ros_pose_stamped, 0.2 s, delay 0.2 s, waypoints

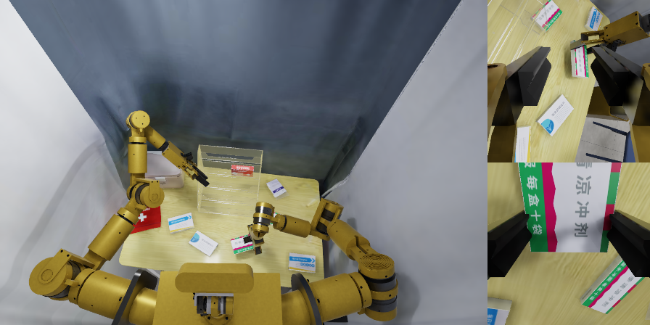R 286 -114 73, 16 2 -99, 94 29 16, 65. L 467 106 352, -30 -66 -69, -81 -21 55, 39. Camera -111 -49 1466, 52 -1 -86, 1 -100 2
right_pose: {position: {x: 0.2864, y: -0.1138, z: 0.0727}, orientation: {x: 0.593, y: 0.801, z: 0.058, w: 0.058}}
right_gripper: {position: 0.0649}
left_pose: {position: {x: 0.4673, y: 0.1063, z: 0.3517}, orientation: {x: 0.777, y: -0.490, z: 0.056, w: 0.391}}
left_gripper: {position: 0.0391}

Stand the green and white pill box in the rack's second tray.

right_pose: {position: {x: 0.3559, y: -0.0532, z: 0.1427}, orientation: {x: 0.539, y: 0.801, z: 0.213, w: 0.150}}
right_gripper: {position: 0.0587}
left_pose: {position: {x: 0.4550, y: 0.1213, z: 0.3457}, orientation: {x: 0.795, y: -0.470, z: 0.033, w: 0.381}}
left_gripper: {position: 0.0398}
